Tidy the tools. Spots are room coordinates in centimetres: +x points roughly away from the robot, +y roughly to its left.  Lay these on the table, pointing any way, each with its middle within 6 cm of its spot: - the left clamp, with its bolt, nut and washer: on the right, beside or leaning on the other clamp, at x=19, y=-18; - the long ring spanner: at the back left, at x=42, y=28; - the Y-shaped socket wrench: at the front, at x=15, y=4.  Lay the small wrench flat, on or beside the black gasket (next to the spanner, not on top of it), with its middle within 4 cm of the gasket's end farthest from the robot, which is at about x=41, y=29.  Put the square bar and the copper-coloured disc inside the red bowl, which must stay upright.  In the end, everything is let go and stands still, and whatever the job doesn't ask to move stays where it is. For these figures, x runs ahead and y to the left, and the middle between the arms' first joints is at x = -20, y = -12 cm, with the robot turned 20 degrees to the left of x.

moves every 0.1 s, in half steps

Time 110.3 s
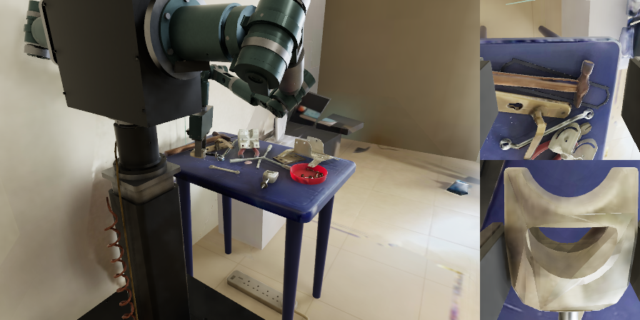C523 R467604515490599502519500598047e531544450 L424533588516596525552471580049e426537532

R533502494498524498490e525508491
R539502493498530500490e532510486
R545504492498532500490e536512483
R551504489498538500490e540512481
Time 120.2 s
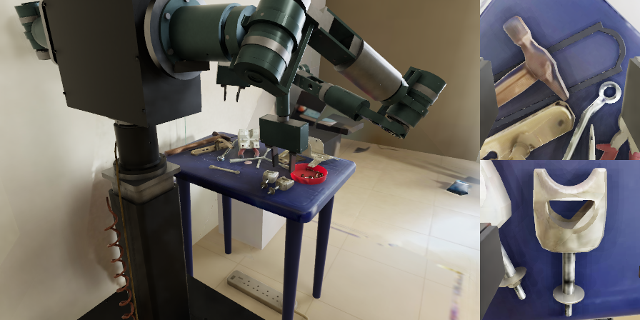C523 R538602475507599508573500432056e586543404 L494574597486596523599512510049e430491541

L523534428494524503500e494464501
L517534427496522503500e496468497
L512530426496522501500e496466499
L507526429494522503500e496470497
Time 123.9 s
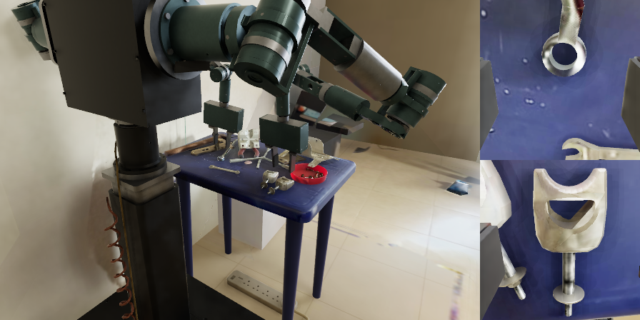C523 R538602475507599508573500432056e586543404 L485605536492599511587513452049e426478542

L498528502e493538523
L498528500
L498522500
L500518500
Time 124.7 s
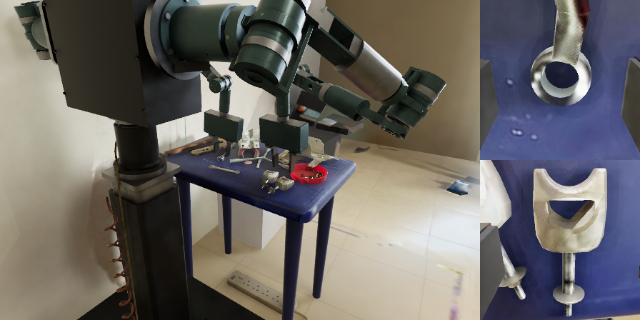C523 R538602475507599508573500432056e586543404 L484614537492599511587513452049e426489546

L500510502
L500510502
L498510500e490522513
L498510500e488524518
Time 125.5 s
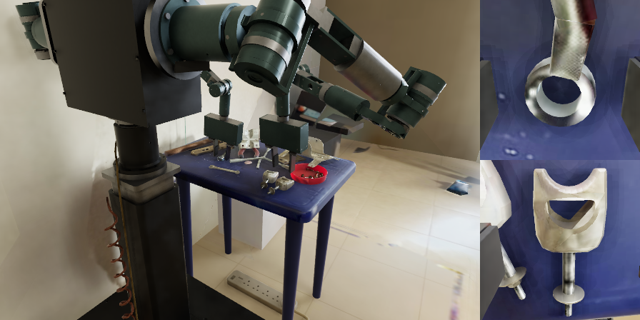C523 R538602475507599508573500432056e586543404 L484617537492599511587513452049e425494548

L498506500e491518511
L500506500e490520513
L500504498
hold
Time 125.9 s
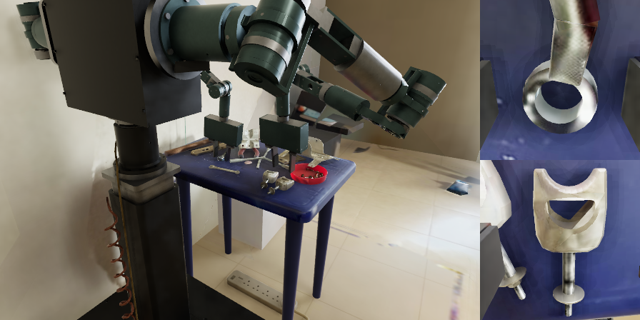C523 R538602475507599508573500432056e586543404 L484618537492599511587513452049e424497549

L500500500500502500460
L500500500500502500460
L500500500500500500472
L500500500500500500472
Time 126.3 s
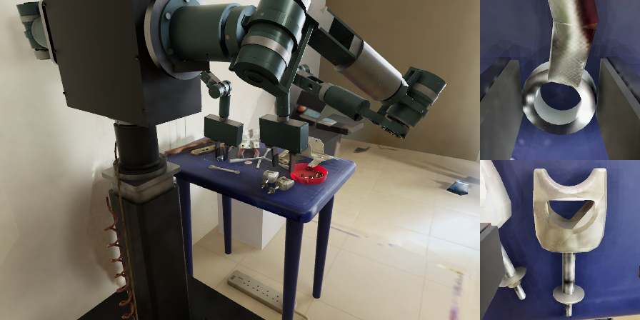C523 R538602475507599508573500432056e586543404 L484618538492599511587513452028e424496549

L500500500500500500472
L500494500
L500488500
L500488500
L500488502
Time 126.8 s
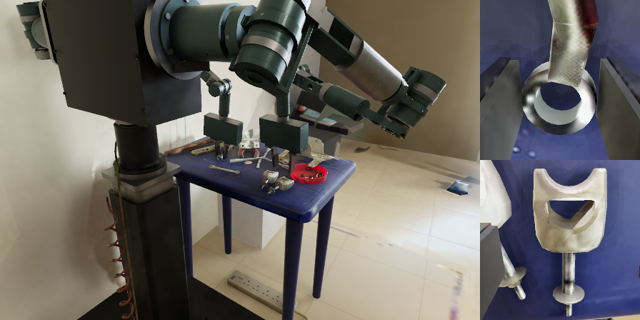C523 R538602475507599508573500432056e586543404 L484616537492599511587513452028e423496550

L500492500e491504509
Le493508507
hold
hold
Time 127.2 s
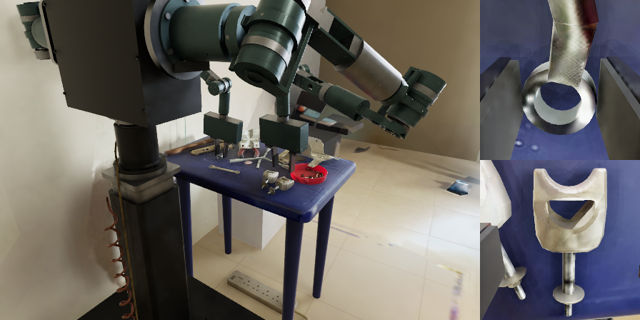C523 R538602475507599508573500432056e586543404 L484615537492599511587513452028e422496550

hold
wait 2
L498498500500498498490
L496496499500494498490
L494494487500490500490
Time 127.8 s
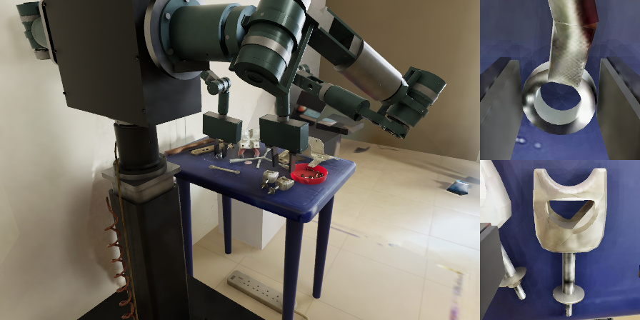C523 R538602475507599508573500432056e586543404 L483615537492599511588512455028e422496551

L495496474500488500490
L495496478500492500490
L497498478502494500490e498508502
L499498474502494498490e500512502
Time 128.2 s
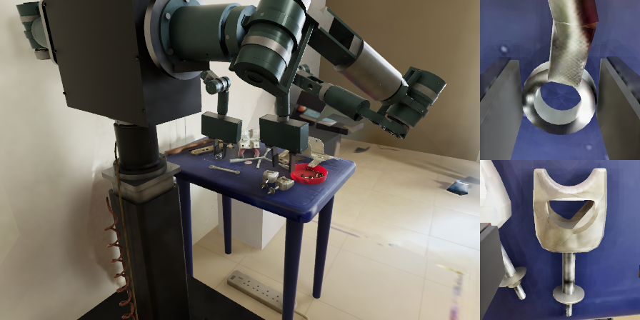C523 R538602475507599508573500432056e586543404 L483614532491599511591512461028e423495550

L498500468498494498490
L498500472500494500490
L498500472
L499498476500496500490
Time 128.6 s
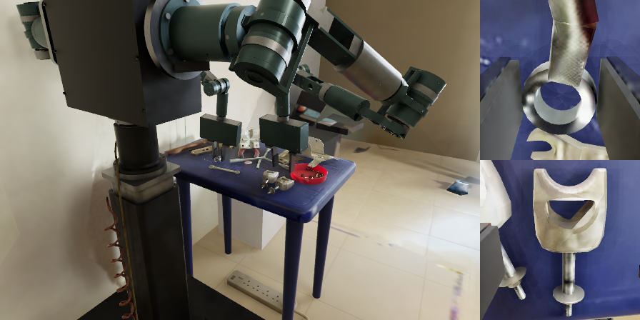C523 R538602475507599508573500432056e586543404 L482614526491599511593512464028e424496549

L499498478
L499500474e498516502
L500500472e498520502
L500502468
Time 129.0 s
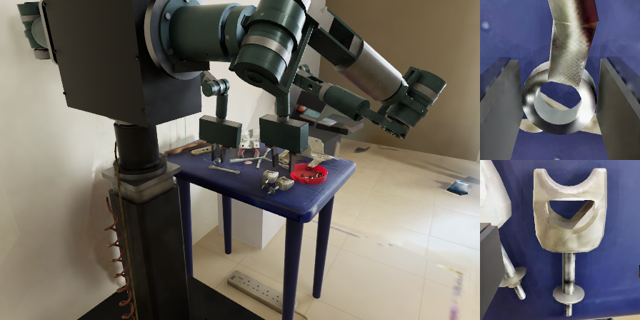C523 R538602475507599508573500432056e586543404 L482614521491599511593512465028e425498548

L498500472500498498490
L499500474
L495500474
L493500475e497518504
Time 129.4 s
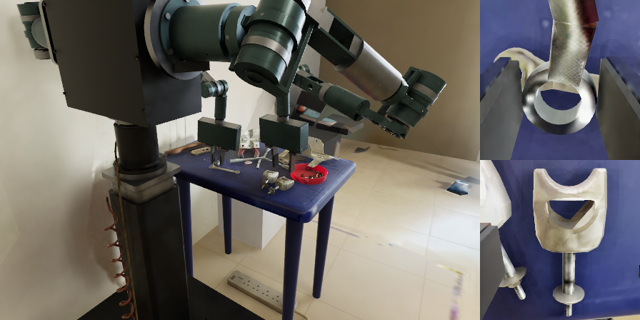C523 R538602475507599508573500432056e586543404 L482614515492599511593512466028e426499546

L491500475e495522507
L490502469
L490500471498498500490
L493500479
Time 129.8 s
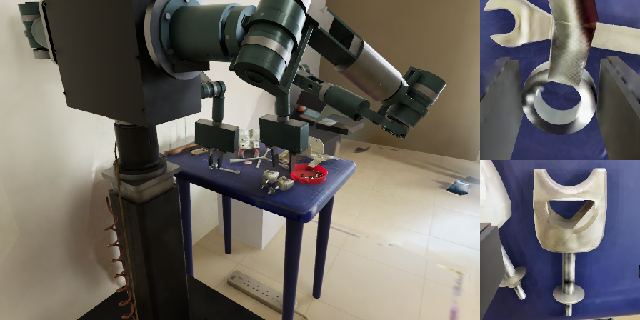C523 R538602475507599508573500432056e586543404 L480614510491599510594512467028e426501546

L488500483
L482500482e491518509
L480500483500498500490e489522511
L477504479
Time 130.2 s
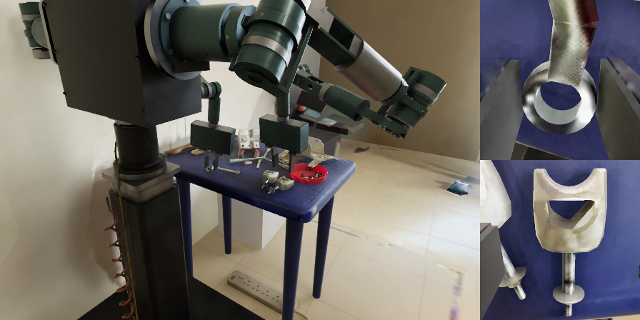C523 R538602475507599508573500432056e586543404 L476615505491599510594512467028e425503547

L477502481
L482500482
L482500482
L480500483500498500490e491518509
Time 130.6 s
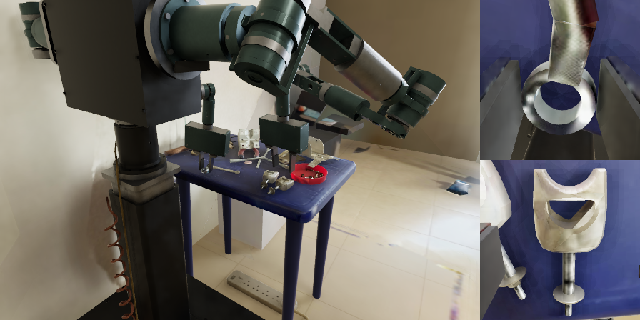C523 R538602475507599508573500432056e586543404 L472615502491599511594512468028e425504548

L478498483e489522509
L477500479
L484500484
L491488493
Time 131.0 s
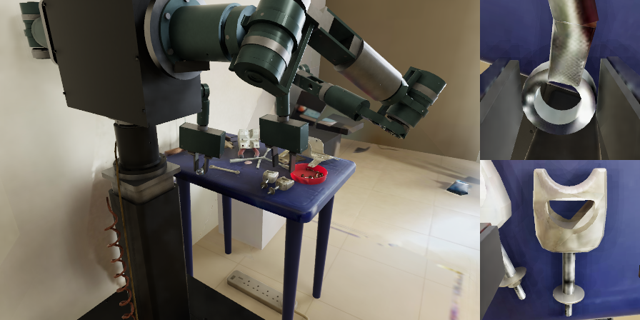C523 R538602475507599508573500432056e586543404 L468614498491599510594512468028e423506549

L496476497
L497472496e491500509
L498482498e491510507
L500484498
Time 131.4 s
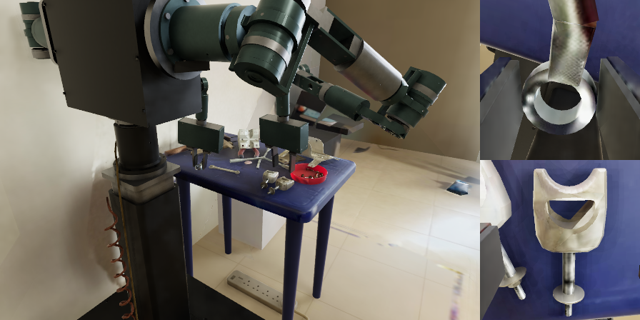C523 R538602475507599508573500432056e586543404 L467610498491599510594512468028e422505550

L500476498
L500472498
L500472500
L502472500
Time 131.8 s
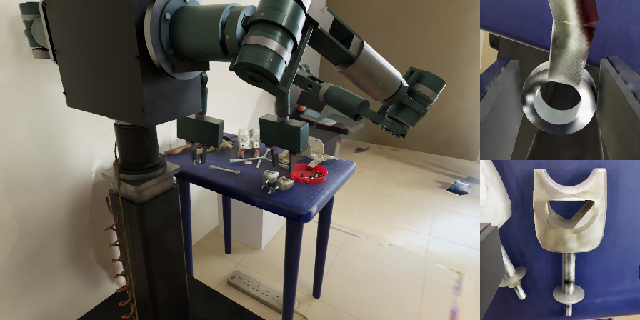C523 R538602475507599508573500432056e586543404 L467604498490599510594512468028e421503551

L502472500e493500507
L500472500e493502507
L500482498
L502486500
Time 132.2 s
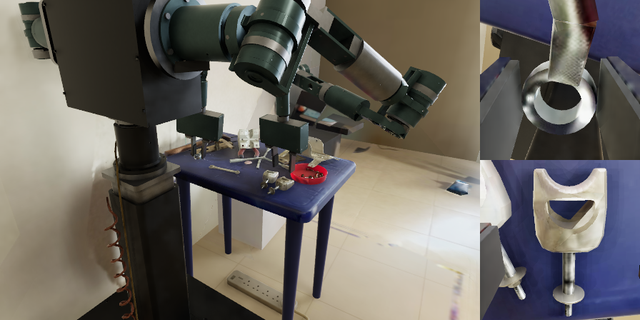C523 R538602475507599508573500432056e586543404 L467599498490599510594512468028e421502552

L500486500
L500492500
hold
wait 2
L502496500e500502500
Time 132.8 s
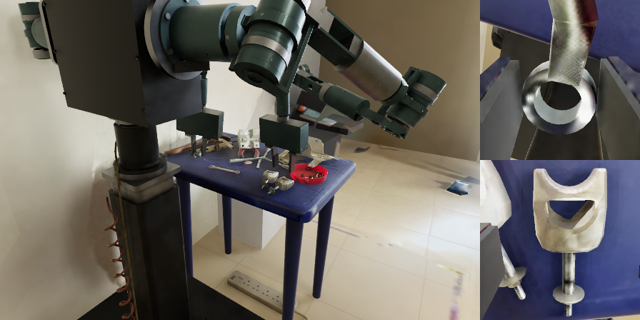C523 R538602475507599508573500432056e586543404 L467597498491599510594512468028e420502552

L512492498499508496490e498512500
L526486497499518494490e498526500
L534478496499524492490e496540501
L542470498501530490490e494552499
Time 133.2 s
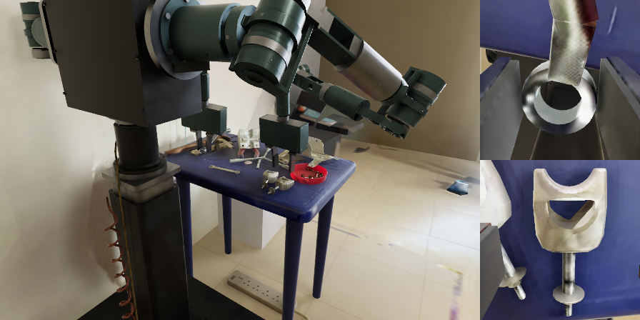C523 R538602475507599508573500432056e586543404 L473593498498599512588508454028e419508552

L547466504501532490490e492562497
L548464512503532490490e489568495
L544462525505530489490e485572492
L535462536503526492490e481578490
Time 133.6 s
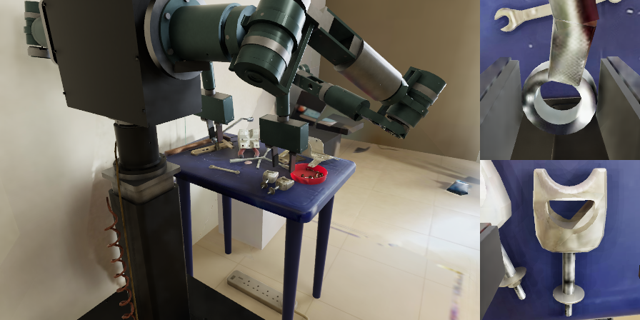C523 R538602475507599508573500432056e586543404 L483584503509598515574504433028e417523551

L525466549505522495490e478580487
L512474561506518499490e477578481
L499484567504514503490e475576479
L485494569503510508490e475572475
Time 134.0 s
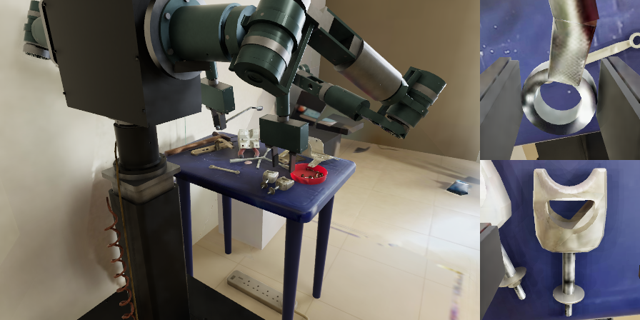C523 R538602475507599508573500432056e586543404 L485579518510598520564509424028e412539547

L470506566502508512490e473568475
L462512562500504512490e475560475
L458514552500502512490e475552477
L461516539500502512490e481540480
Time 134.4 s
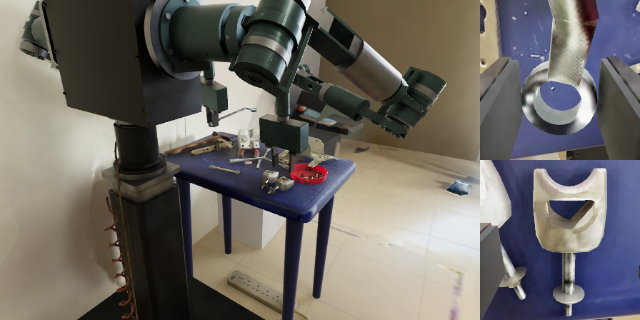C523 R538602475507599508573500432056e586543404 L476581532501598521560516422028e407551543

L467514528497500510490e486528484
L482510515499500506490e491516491
L495504505e497506496
hold
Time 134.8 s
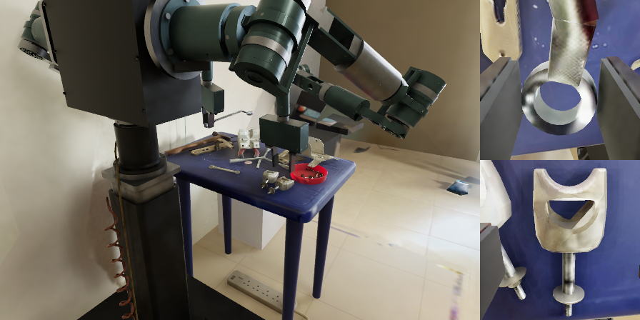C523 R538602475507599508573500432056e586543404 L473583535496598521559519421028e405554541

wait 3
L502500502e500500500
L505500507498502498490e500500500
L510500513498504498490e500498502
L515498518498506498490e502496502
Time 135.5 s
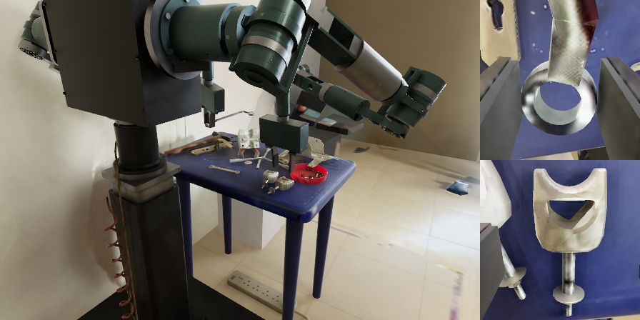C523 R538602475507599508573500432056e586543404 L474583536498598519557517420028e405554541

L520498526498510498490e502496502
L523498533498512498490e503494504
L525498539497512496490e503494504
L528498545499514496490e503494504
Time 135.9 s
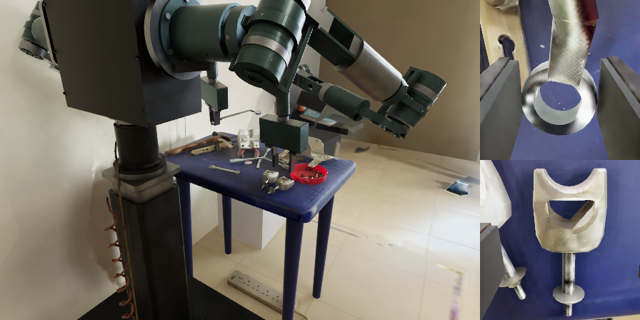C523 R538602475507599508573500432056e586543404 L479583544501598517550515414028e405553542

L529498549499516496490e504494503
L529500555497518496490e504494503
L528500561499520496490e505492505
L527500565501520496490e503492506
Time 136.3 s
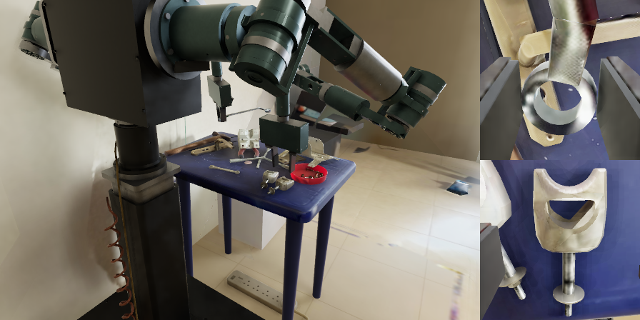C523 R538602475507599508573500432056e586543404 L485583557507598516536513408028e406552542

L525502567501522496490e505492505
L524502572501524496490e505492505
L520504574502524498490e505490505
L518506574504524497490e507490505
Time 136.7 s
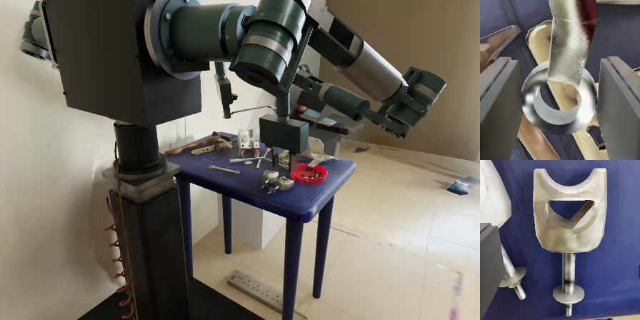C523 R538602475507599508573500432056e586543404 L490584573512598516518513403028e407550544

L514508577506526497490e505492505
L510512575506528497490e505492505
L508516574506528499490e505492505
L503518570506528501490e507490505
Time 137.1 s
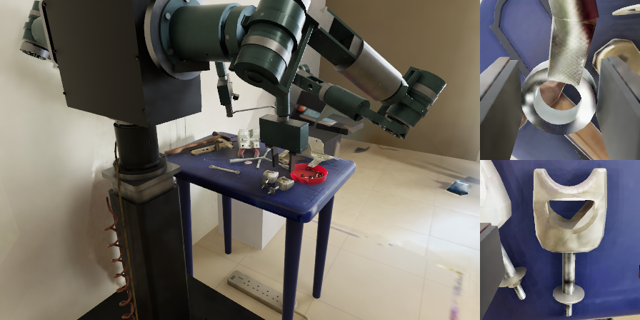C523 R538602475507599508573500432056e586543404 L492587589517597517496518402029e408548545

L499518569506528501490e505490505
L498522565506528501490e504492503
L496524559506528501490e504492503
L493528555506530503490e504492503
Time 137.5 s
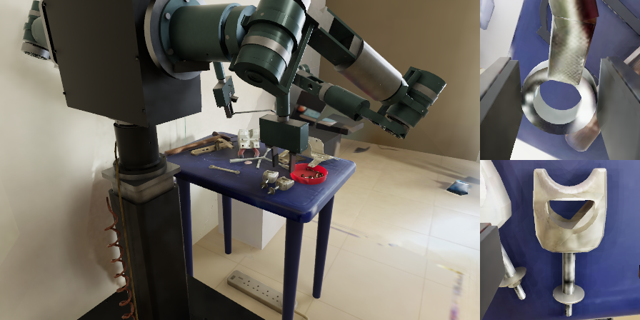C523 R538602475507599508573500432056e586543404 L492592603520596517473522406029e409547545

L493528551508528503490e504492503
L492528543506526503490e504494503
L491530538507528505490e506492503
L493528535506526503490e504492503
